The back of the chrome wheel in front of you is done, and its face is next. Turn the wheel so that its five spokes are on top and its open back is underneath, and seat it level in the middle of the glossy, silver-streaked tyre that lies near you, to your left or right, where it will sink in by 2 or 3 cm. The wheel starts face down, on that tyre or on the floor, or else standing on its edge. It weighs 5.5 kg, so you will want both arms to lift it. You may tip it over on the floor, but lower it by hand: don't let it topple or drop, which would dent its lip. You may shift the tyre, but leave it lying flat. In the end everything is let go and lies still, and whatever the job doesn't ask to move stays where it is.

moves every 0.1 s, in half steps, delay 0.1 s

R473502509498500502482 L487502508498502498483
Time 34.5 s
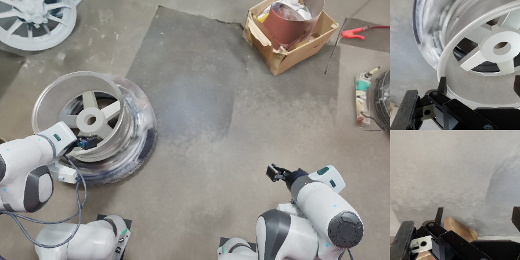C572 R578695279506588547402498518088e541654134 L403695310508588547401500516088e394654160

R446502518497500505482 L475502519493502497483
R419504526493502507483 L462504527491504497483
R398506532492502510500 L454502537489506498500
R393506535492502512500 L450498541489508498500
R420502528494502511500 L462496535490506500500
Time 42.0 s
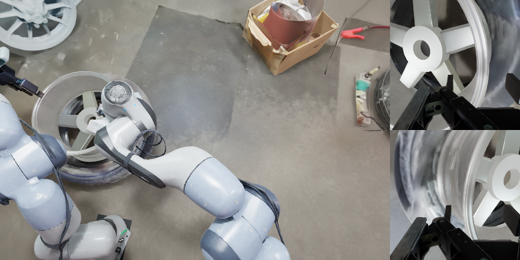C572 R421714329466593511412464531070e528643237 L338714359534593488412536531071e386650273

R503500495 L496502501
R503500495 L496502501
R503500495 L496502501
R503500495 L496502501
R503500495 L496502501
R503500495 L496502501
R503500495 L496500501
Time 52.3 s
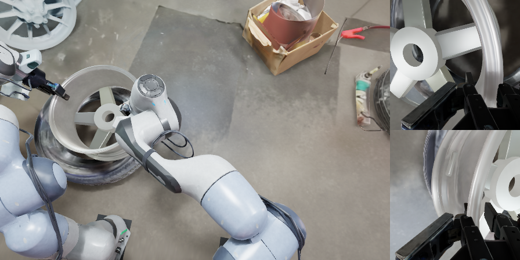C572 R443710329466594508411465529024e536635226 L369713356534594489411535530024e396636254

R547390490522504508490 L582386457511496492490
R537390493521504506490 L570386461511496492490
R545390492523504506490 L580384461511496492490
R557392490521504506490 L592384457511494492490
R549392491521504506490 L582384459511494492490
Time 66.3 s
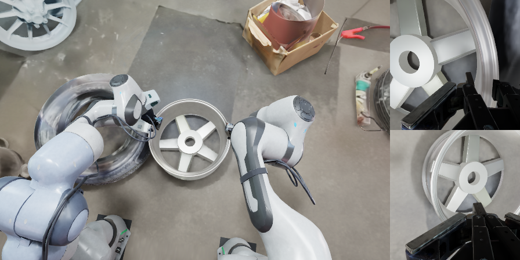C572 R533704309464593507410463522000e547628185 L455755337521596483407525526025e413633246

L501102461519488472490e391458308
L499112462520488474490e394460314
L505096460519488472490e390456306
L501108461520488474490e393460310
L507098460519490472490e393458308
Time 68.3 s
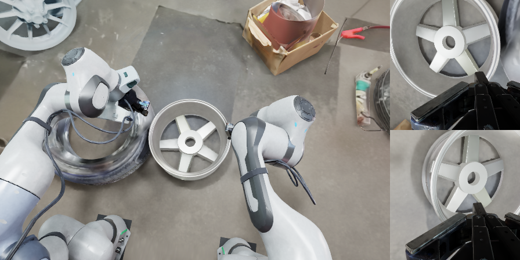C572 R533704309464593507410463522000e547628185 L455706334533594492410534526000e399628223

L504492487
L500490490
L497490492
L497490492
L497492492
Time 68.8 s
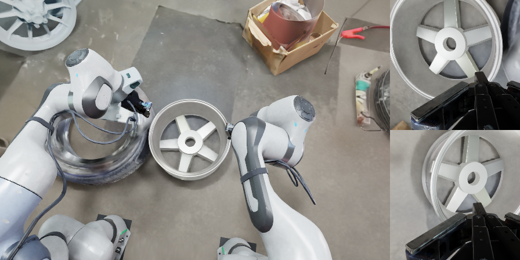C572 R533704309464593507410463522000e547628185 L456705333533594492409534524000e400628222

L497494492
L497498492
L497502494
L497504496
L498504498
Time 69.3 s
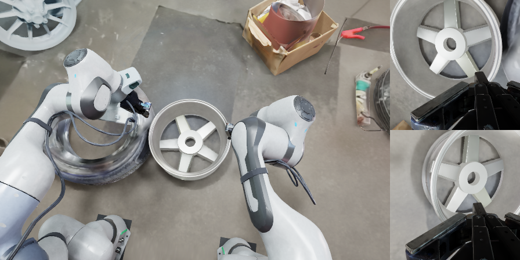C572 R533704309464593507410463522000e547628185 L456704332533594493409533525000e399627221

hold
hold
hold
hold
hold
R503514518500492500540 L498512490500492498540
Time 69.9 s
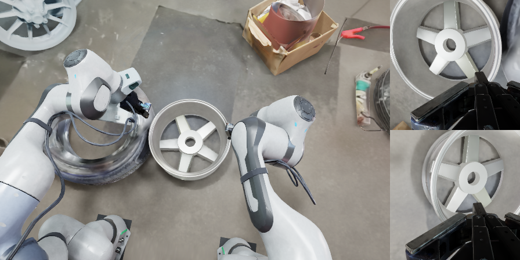C572 R533704309464593507410463522000e547628186 L455705332533594492409534524000e399628221

R506524533500482500540 L496524478500482498540
R510542557500472500540 L493540463500470498540
R514556577500466500540 L491550451502462498540
R513552573498472498540 L494542454504468497540
R516556580498470498532 L495544450504466497534
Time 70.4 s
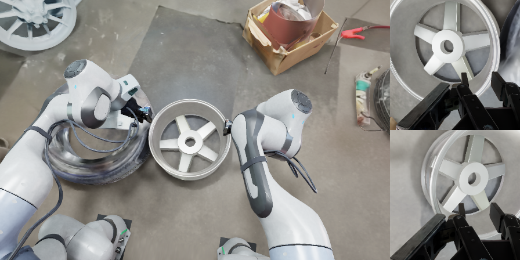C572 R534710315463593502407463508051e548628195 L454711327534594495406534510049e396628216

R517554584500466498520 L493546448506464497522
R515542571500472500508 L493538461504468497510
R513544573500470500500 L490542457504466497500
R515548574500466498500 L488544455504460497500
R511540563500470498500 L490536465506466497500
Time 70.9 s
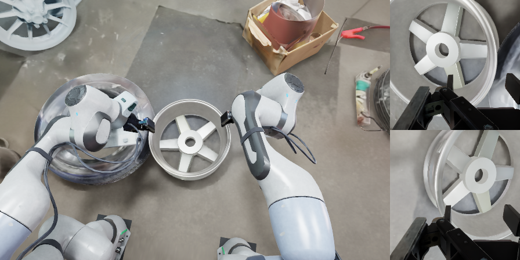C572 R536719327464593495407463490071e551630213 L452720318534594501406534492071e392629205

R512544567498470498500 L491538461506464497500
R510544567498470498500 L491536461505464495500
R510542565500472498500 L491534463503466495500
R507532552500480498500 L493522475503474495500
R504528544500482498500 L495516481503476495500
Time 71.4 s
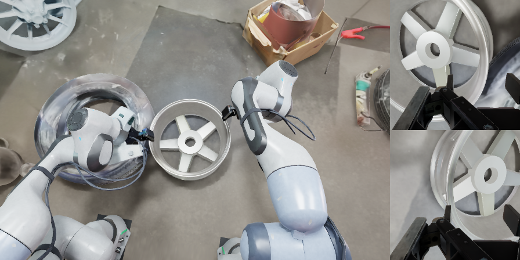C572 R539726337465593489411464474071e553635227 L450728310532594508409533476071e391632196

R503522538500484498500 L496512487505478493500
R502518534500484498500 L498512490505478493500
R500518533500486498500 L498510490503480495500
R499518529500488498500 L499508492503482495500
R499518527500488498500 L499504494503484495500
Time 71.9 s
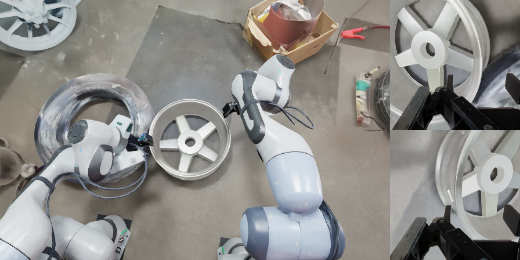C572 R540729342466593486413464467071e554638234 L449731306532594510411534468071e390633191

R498518525500488498500 L499504496503484495500
R496516525500490498500 L497504496503484495500
R496514523500490498500 L498502498506484497500
R495510517500494498500 L498498502506488497500
R494508513 L501496504506490497500
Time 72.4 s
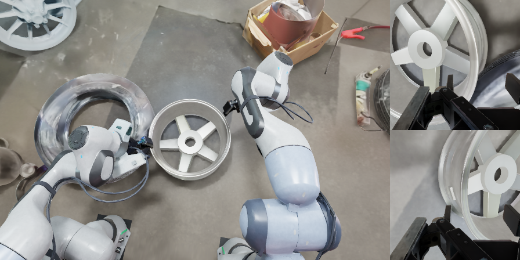C572 R540732345467593485415463462071e555641238 L449733304532594512413534464071e390634189

R494506509 L501494506503492495500
R493504507 L501492508503492495500
R493504505 L501492508503492495500
R493504505 L501492508503492495500
R495504505 L499494508504494497500
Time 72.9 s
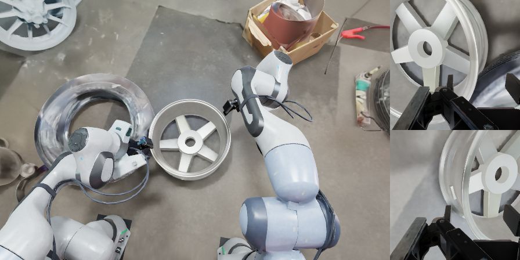C572 R540732345467593485415464462071e555641239 L449733305533594513415535462071e390635188

R495504505 L499496504
R498504502
hold
hold
hold
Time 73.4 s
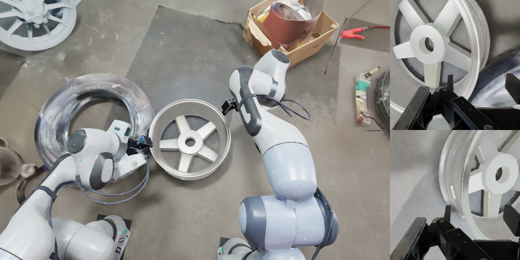C572 R539733346468593484415464461071e554642240 L449732305533593515416536460071e391635186

hold
hold
hold
hold
hold
hold
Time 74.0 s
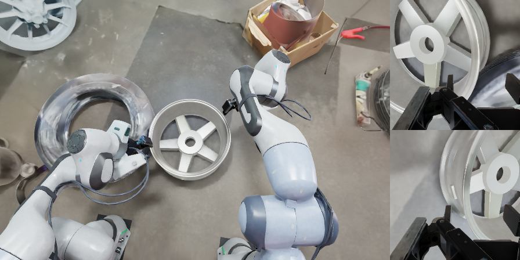C572 R540733346468593484415464461071e554642240 L449732305533593515416536460071e391635187

R491522494 L509524506500504500500
R485546486500504500500 L517548513
R478572480 L526576518500506500500
R473592476502508500500 L532594523496508501500
R471596475502508500500 L535600524494510503500
R476574478502508502500 L529580523494508503500
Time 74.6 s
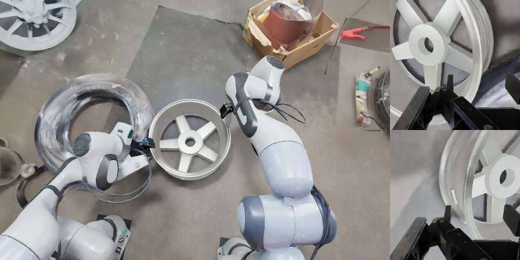C572 R537743344469594484415465462071e553642240 L451742307534593517415538463071e393632193

R476560480502508502500 L526570522494506501500
R479546485503508504500 L524556522496504501500
R478542488503508504500 L524546522
R478538490503508506500 L524540520
R476536492503508506500 L522536519
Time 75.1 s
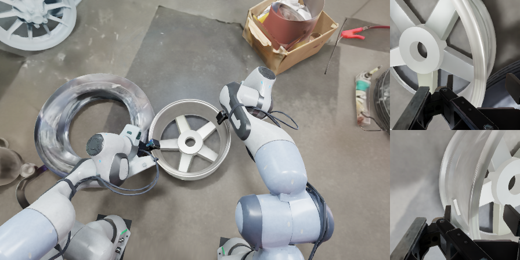C572 R535752341470594483414466462071e552643241 L454752308533593516414537464071e396629205

R477532494503508506500 L520532519
R477528494503508506500 L518530519
R477526494503508506500 L518530519
R477526494503508508500 L517530517
R477524494503508508500 L517528517
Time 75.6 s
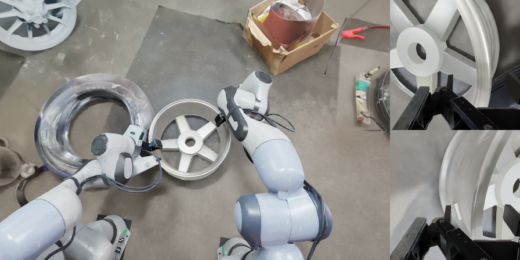C572 R534756340471594484414467462071e552643242 L456755309533593516414537464071e398628210

R479518496503508508500 L515522516
R479512498503508508500 L513518516
R482508499503508508500 L511514514
R482506499503508508500 L511512514
R485506497501506506460 L508510513496504499460
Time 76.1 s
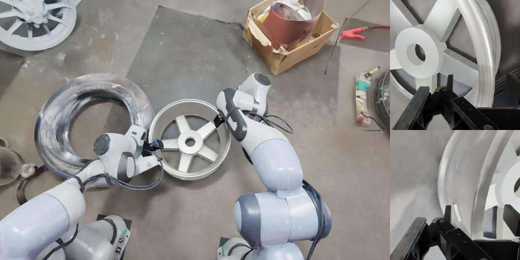C572 R533758340469594485413466464071e552643242 L456757309533593515414536464071e399628214

R493504495501504504460 L510510512496504499460
R497500496500502502460 L508510511496504501460
R502496498500502500460 L507510507496502501460
R504494497500502500462 L505506503498502500460
R504494497500500500472 L502502500498500500470
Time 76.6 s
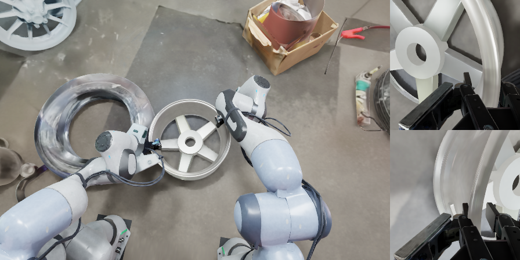C572 R531759340467593486413464465024e552643242 L458758311533593514414536465024e400627217

R504494499500500500476 L497498496500500500477
R504494499500500500476 L497498496500500500476
R504494499500500500476 L497498496500500500476
R504494499
R504494499
R504494499
R504494499
R504494499
R504494499
R504494499
R504494499
R504494499
R504494499
R504494499
R504496499
R504494499
R504494499
R504496499
R504494499
R504494499
R500488502 L505490503502500498490
R497482505 L510480510
R495474507 L513470516505500495490
R495464509502500502490 L516462522505498495490
R494454511 L519452527507498493490
R492444514 L522442531509498492490
R491436516505500503490 L525434536511498492490
R491426518 L530424541512498490490
R489416520507502503490 L533414547512498490490
R488406524507502503490 L535404551514498487490
R485398527509502503490 L536394555516498487490
R483388529509502505490 L536386557518496487490
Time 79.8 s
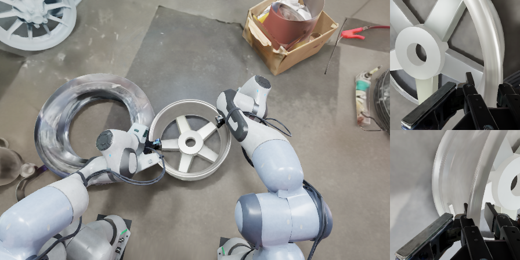C572 R532758339466593485414463466024e552643241 L458758311534593513414536465024e401627217

R491380528511502502490 L542376555518498487490
R496374525509502503490 L548368552518498489490
R494382523509502503490 L545372549518498489490
R505386517509504503490 L558370542518500489490
R514390512509504503490 L567370535518500489490
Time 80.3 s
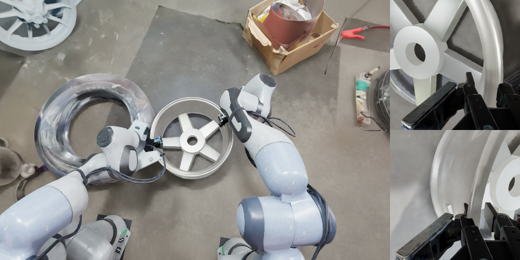C572 R535753339466593486413463467024e553641239 L460755313535593513414537466024e401627217

R508398513509504503490 L563376534516500489490
R525402504509506503490 L576376527516502489490
R538404497509508503490 L590378525516504489490
R529408503511506502490 L580382526516502489490
R542410499511508502490 L592386526516504489490
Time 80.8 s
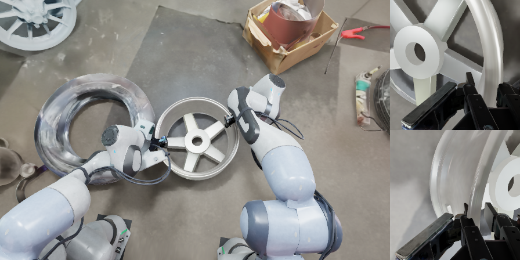C572 R542750335465593486413462469024e555640236 L467752312535593511413537468024e402627217

R555414498513508502490 L602390527518506489490
R540418507513508502490 L589394531518504489490
R535420512513506502490 L585396534516504489490
R543420511513508502490 L593398534516504489490
R556420508513508502490 L605398532516506489490
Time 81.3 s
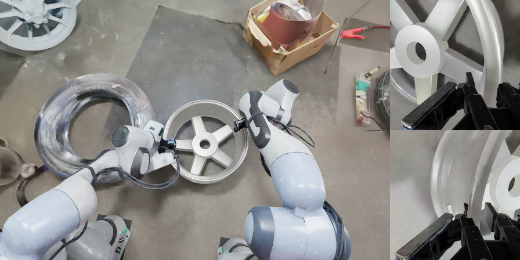C572 R552750330465593486411462473024e557637232 L476751310536593510412537471024e404627218

R543420513513508502490 L593398534518504489490
R539418515514506501490 L589398533518504489490
R547418512514508501490 L597398532518504489490
R558416508514508500490 L607396530518506489490
R545416514514508500490 L595396532518504489490
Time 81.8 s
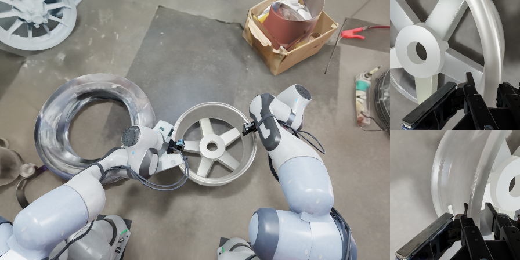C572 R562750326464593487410462476024e559636230 L485751308536593508411537474024e407628221

R540416517514506500490 L591398531518502489490
R547418514514508500490 L597398530518504489490
R561418510514508500490 L608398527518504489490
R547418514514508500490 L596398528516504487490
R544416517514508500490 L592400528516502487490
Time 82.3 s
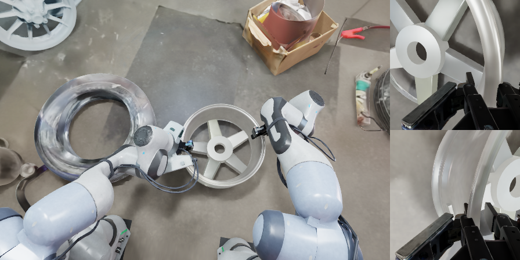C572 R572751322464593489410462480024e560636227 L495750307536593507409536478024e410628224

R551416513512508500490 L600400527516504487490
R563416509512508500490 L610398525516504487490
R549416514512506500490 L600398525516504487490
R544416517514506500490 L594398526516502487490
R553416513514508498490 L600398523516504487490
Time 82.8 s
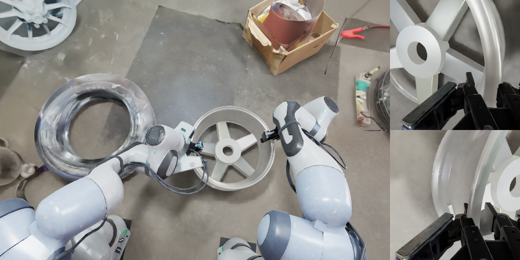C572 R582751317463592491409462484024e562635226 L504750306536593505409537482024e414629228

R564416507514508498490 L611398521516504487490
R551414513512506498490 L600398523516502487490
R546414516512506498490 L595398522516502487490
R553414513512506498490 L601398521516504487490
R567414509511508496490 L613398519516504487490
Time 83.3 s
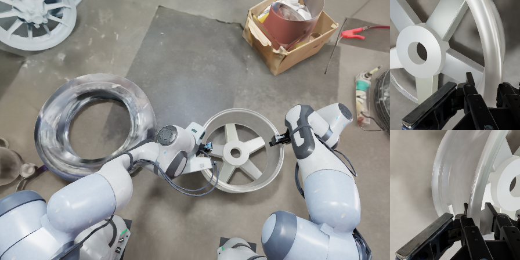C572 R592751313463592493408462487024e564635224 L513750305536593504408536486024e418630232

R553414513511506496490 L601398521516502487490
R548414516511506496490 L595398520514502485490
R557414512511506496490 L603398518514504485490
R568414508509508496490 L615396516514504485490
R557414512509506496490 L604396516514502485490
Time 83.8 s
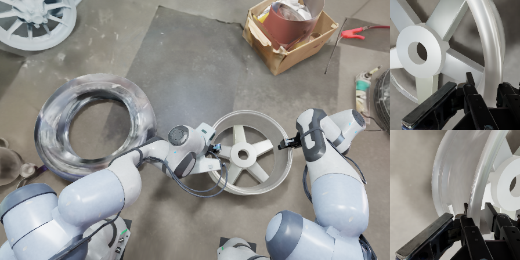C572 R601751309462592495408462491024e566635223 L523750304536593503407536490024e421632236

R551414515509504496490 L598396515514502485490
R559414514509504496490 L606394514512502486490
R571414512509506496490 L616394514512504486490
R558414518508504497490 L604392514512502486490
R553414521508502497490 L598394515512500486490
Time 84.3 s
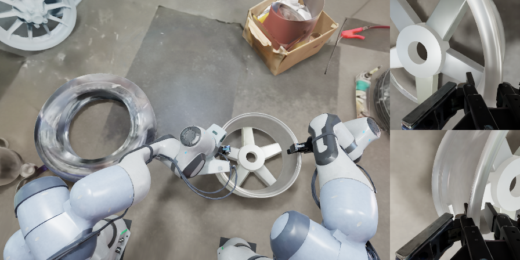C572 R612751303462593498408462495024e569635222 L533750303537593502407537494024e426634240

R560416520508504497490 L606394514510502486490
R574418515507504495490 L618394512510502486490
R563420521506502497490 L608394511510502486490
R556422527505502495490 L602396512510500486490
R565422523505502495490 L609396509510500486490
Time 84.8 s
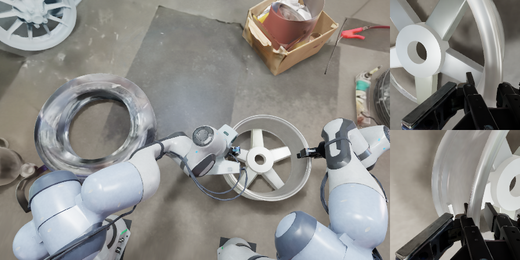C572 R621749299462593500407462499024e571635221 L542750302537593501407537498024e430636243

R576424517506504497490 L621394507510502486490
R563424523506502497490 L609394509508500486490
R550424530506500497490 L593394510507500484490
R539424536506498497490 L584394514509498484490
R550424530506500497490 L595392511509500484490
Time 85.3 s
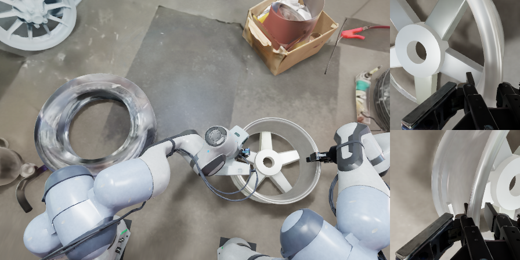C572 R630750295463593502407463502024e574636222 L551750300537593499407537501024e435640246

R569424520506502497490 L613390508510502486490
R563422521506502497490 L607388507510502486490
R552422527506500497490 L595390510509500484490
R542424533505500495490 L585392511509498484490
R554424529506502497490 L595392511509500484490
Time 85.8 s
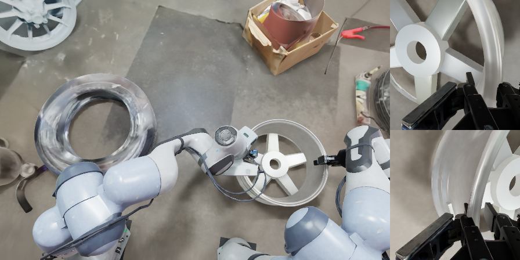C572 R637749291463593503407463505024e576638222 L559750299537593498407537504024e439643249

R571426520504504497490 L613390508510502486490
R565424523 L607388507510502486490
R552424529506500497490 L595390508509500484490
R543426537505500495490 L585392509509498484490
R552426531506502497490 L595390510509500484490
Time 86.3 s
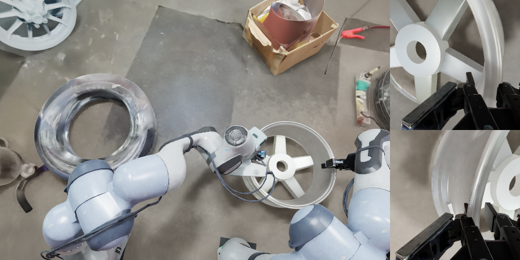C572 R645749287463593503407463508024e579639223 L567750298537593496407537506024e444647251

R571426522506504497490 L613388506510502486490
R565424523506502497490 L607388505510502486490
R552424531506500497490 L594390506509500484490
R500500500500500500490 L500500500500500500490
R500500500500500500490 L500500500500500500490
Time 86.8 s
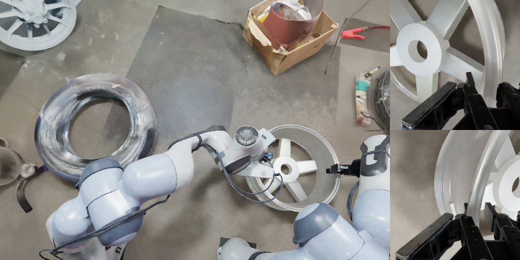C572 R649757280462592502408462512024e582641224 L571755295532595493406533511024e448651252

R502468524 L502464514503498495490
R502460534505500493490 L499438518505496491490
R502460534505500493490 L499438518505496491490e476476488
R502456536507502493490 L505422519506498489490
R502450536507502493490 L512406520506498489490
R505440540509504492490 L518394523507500484490
R505430542511506492490 L525382524509500482490
R512418543511508492490 L537370524511502480490
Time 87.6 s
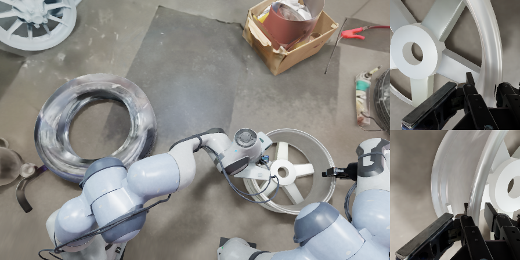C572 R648758280461592502409461513024e583641224 L570758295531595493406531512024e449652253

R518406542513510492490 L547360522511502480490
R520408541513510492490 L548360520511500480490
R519410539511508492490 L548362516509500480490
R527406540511508494490 L557358514509500480490
R523412539511508494490 L555362511507498481490
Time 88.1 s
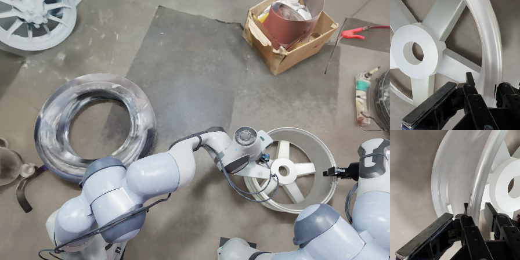C572 R649755280462592504409462514024e582640223 L571756297532595493406533514024e449652253

R523416539509506494490 L552366509507498481490
R531408539509506494490 L564362507507498481490
R527410540509506494490 L560366508507498481490
R526412542509506494490 L558368508507498481490
R538410540509506494490 L572368505507498481490
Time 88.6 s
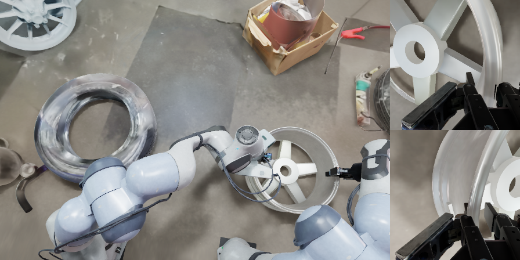C572 R650754280462593505409462515024e582640222 L573753297533594494407534514024e449652253

R536412540509504496490 L568374506507498482490
R547408538508504497490 L580372504505498483490
R544412541508504497490 L576376505505496483490
R554416541508502497490 L586380503505496483490
R560424542508502497490 L592386504507496482490
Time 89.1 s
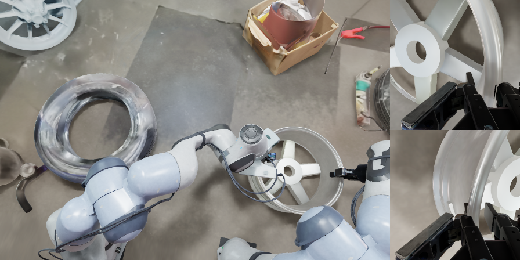C572 R654752278463593506409462516024e583640222 L576751297534594493407534515024e451653253

R569428543506500497490 L600390503505494485490
R575430544506500497490 L606392502505494485490
R563432546506500497490 L594392504505494485490
R563430548508500497490 L594392504507494484490
R563430548508500497490 L594390506507494484490
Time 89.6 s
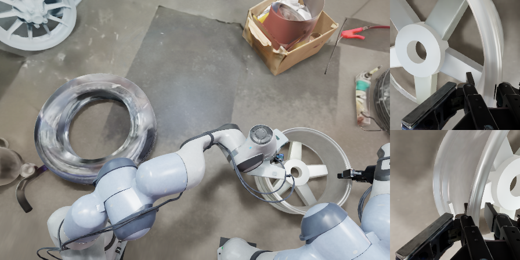C572 R662751277463593506409463517024e588644224 L585751295534594492408535515024e456659254

R561432548508500497490 L592392506507494484490
R559436548508500497490 L590394506505494485490
R553446549508498497490 L585406507505494485490
R546454551508498497490 L576414507505494485490
R536466553508498497490 L567426509505494485490
